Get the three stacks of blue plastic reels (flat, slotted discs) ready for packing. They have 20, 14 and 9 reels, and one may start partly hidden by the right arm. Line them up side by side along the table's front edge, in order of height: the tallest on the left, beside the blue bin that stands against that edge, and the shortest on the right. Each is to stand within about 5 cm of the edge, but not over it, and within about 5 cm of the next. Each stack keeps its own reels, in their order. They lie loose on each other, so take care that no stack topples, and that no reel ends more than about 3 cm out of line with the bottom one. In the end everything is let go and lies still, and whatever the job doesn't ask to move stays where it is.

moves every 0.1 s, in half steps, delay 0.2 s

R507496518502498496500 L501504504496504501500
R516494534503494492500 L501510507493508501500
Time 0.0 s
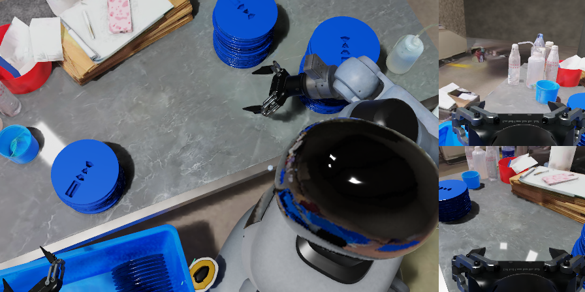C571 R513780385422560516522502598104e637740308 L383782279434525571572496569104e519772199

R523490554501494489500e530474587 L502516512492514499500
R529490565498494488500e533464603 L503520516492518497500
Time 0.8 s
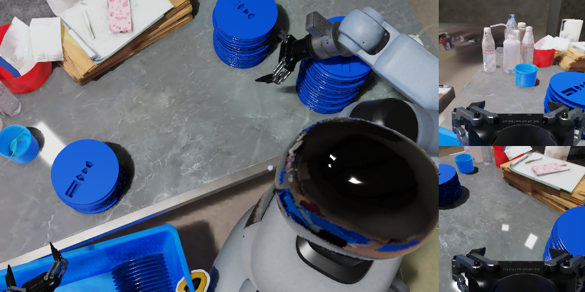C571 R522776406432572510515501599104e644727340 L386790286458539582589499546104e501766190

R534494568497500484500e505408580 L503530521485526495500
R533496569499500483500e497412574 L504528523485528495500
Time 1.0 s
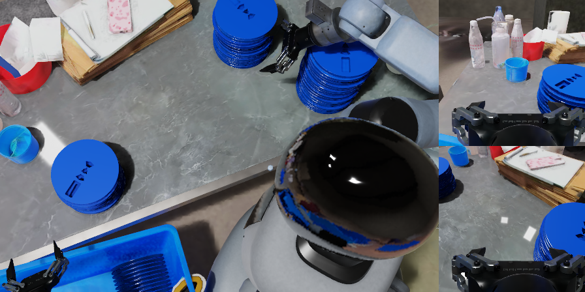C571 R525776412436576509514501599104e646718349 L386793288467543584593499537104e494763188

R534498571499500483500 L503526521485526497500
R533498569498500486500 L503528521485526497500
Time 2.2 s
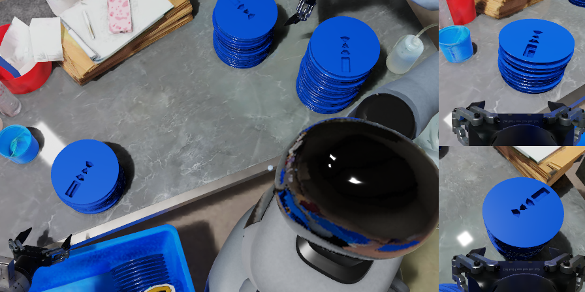C571 R540783448447585496493500600104e633694381 L392809301515571569598499480104e458750201

R526566533500486506500 L503522516483526504500
R525564526498490504500 L503520516485524505500
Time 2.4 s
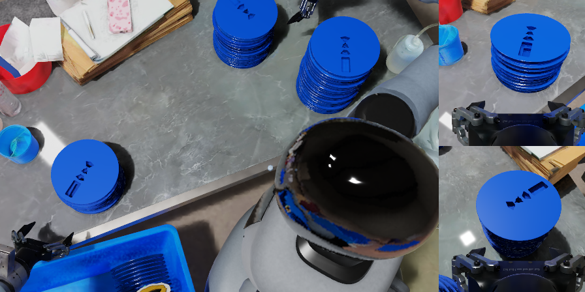C571 R541789452445583492486500599104e628693386 L393811303520574564596499471104e453747205

R517542517 L502510514493514504500
R516538513500496500500 L501508507493510504500e478476511
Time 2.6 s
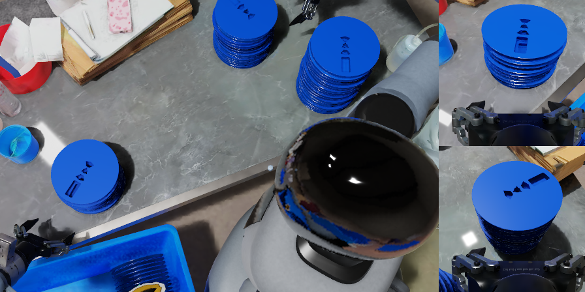C571 R542793453444582490482500598104e625693389 L394813304524577559593499464104e450745208

R511536509500494503500 L501510504493510504500e475472508
R514540507498494501500 L498508504493510504500
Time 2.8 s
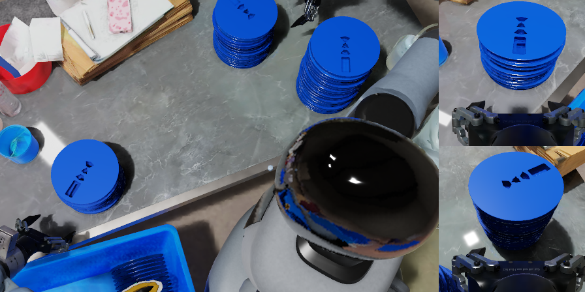C571 R544797455443581488480500598104e621692392 L394814306526579556592499460104e448744211

R512532508 L498508501494508502500
R514526507500498500500 L501506504497506503500
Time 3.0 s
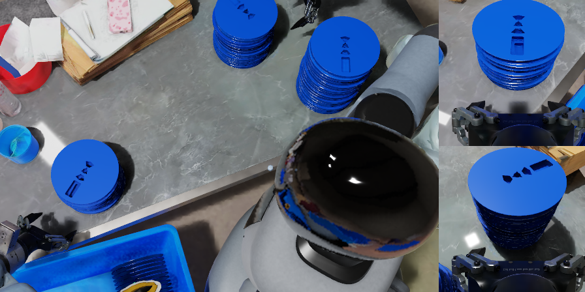C571 R544802455442580486477501597104e617692396 L394815306527581553590499456104e446741212

R510520505 L500504503
R511518504500498500500 L500502503498502501500e486478499
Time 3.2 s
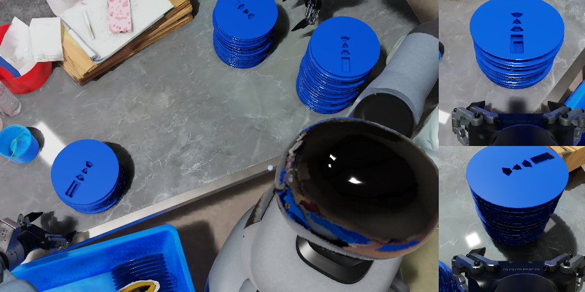C571 R545804455442580485476501597104e614691398 L394815307527582551589499454104e445741213

R507514502 L500502503e483474499
R507514502 L496504495496504501500
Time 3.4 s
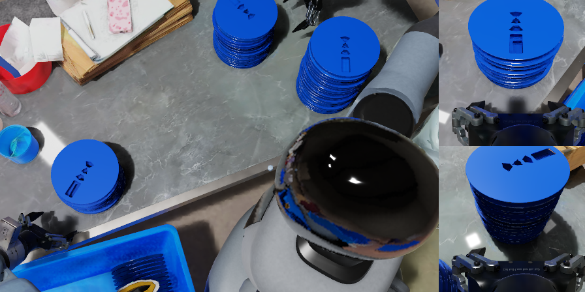C571 R546806456441580485476500597104e612691399 L395816308528581551589499454104e444739213

R505512503501498502500 L497504497
R505512503 L500502503498502501500
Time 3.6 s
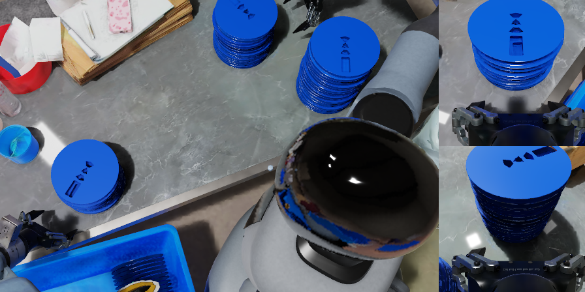C571 R546807456441580485475501597104e611691400 L394816307528582550588499453104e443738213

R505510503
R504504502 Le492486497
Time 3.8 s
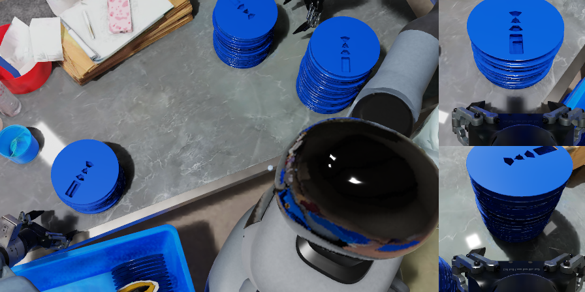C571 R547808456441579484474500597104e610691401 L394816307528583549588499452104e443738214

Le492486497
L496500495
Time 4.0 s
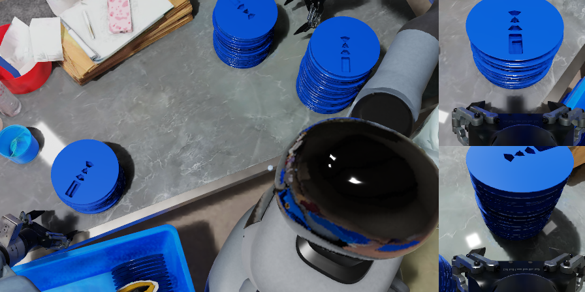C571 R547809456441579484474500597104e609691401 L395816308528582549588499452104e442737214

hold
hold
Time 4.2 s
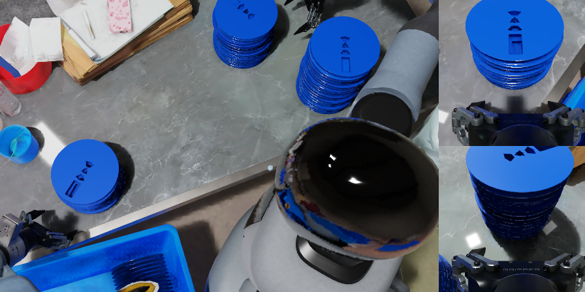C571 R547809456441579484474500597104e609691401 L394816307528583549588499452104e442736213

hold
hold
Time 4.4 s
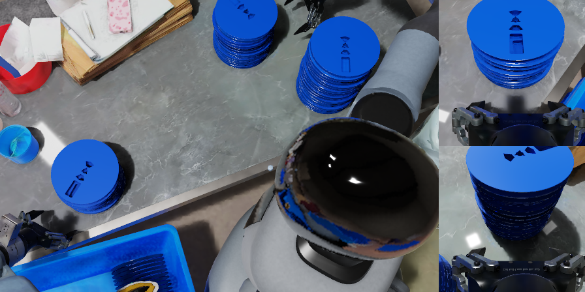C571 R547809456441579484475500597104e609691401 L394816307528583549588499452104e442736213

hold
hold
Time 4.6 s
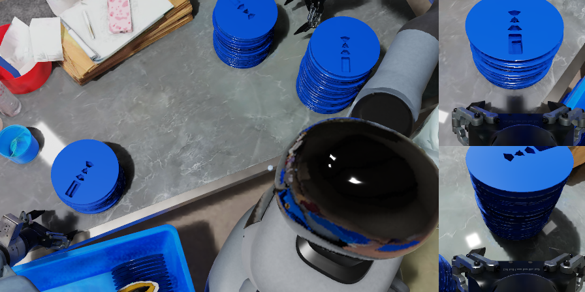C571 R547809456441579485475500597104e609691401 L395816307528583549588499452104e442736213

hold
hold
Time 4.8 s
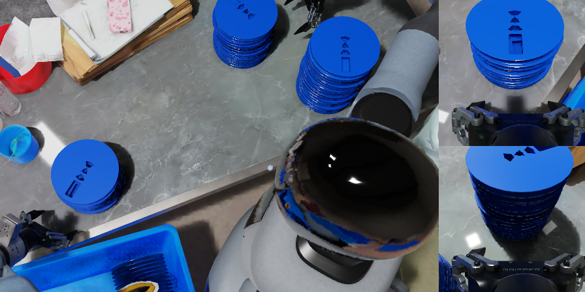C571 R547809456441579485475500597104e609691401 L394816307528583549588499452104e442736213

L504518507495502504500
L506534516491502505500
L518548530488500505500
L517552533487500506500
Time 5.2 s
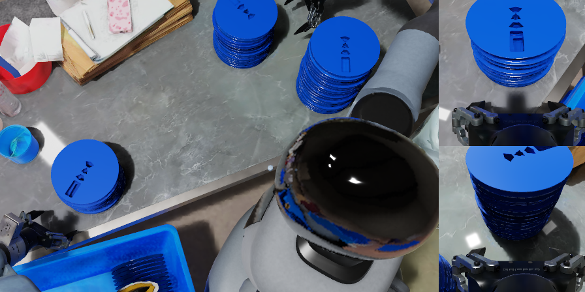C571 R547809456441579485475500597104e609691401 L395819308526585546587499451104e442736215

L520546533488500505500
L521536534490500503500
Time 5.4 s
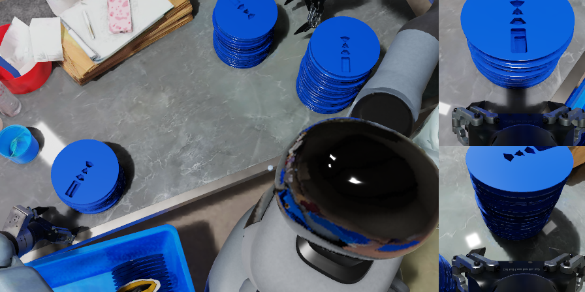C571 R547809456441579485475500597104e609691401 L396824312524587542587500452104e442738219

L518522530494500502500e495498522
L518510530e494496518
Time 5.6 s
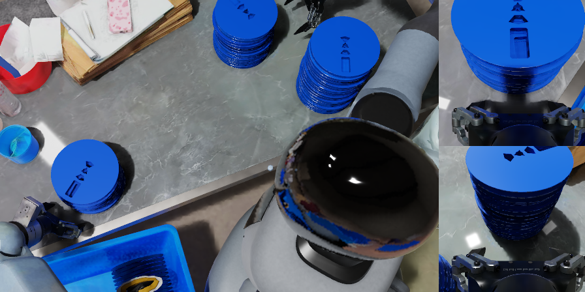C571 R547809456441579485475500597104e609691401 L398828315523589539588499452104e442738222

L515504524
L521500527500504500500
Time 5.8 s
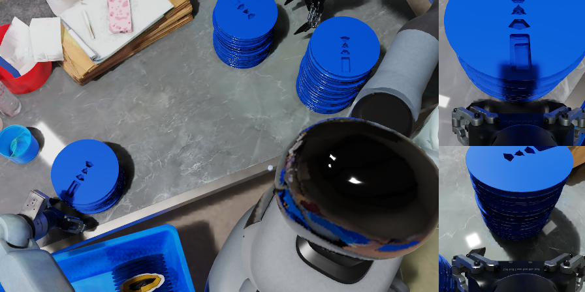C571 R547809456441579485475500597104e609691401 L399829318522590538588499452104e441738223

L533500532500510500500
L541500539500512500500
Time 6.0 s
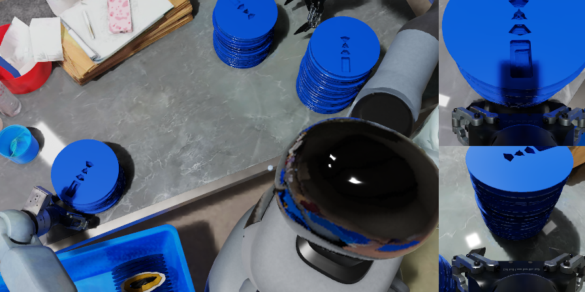C571 R547809456441579485475500597104e609691401 L401830320522590538587499451104e441738225

L557500548500516500500
L564500548499518498500
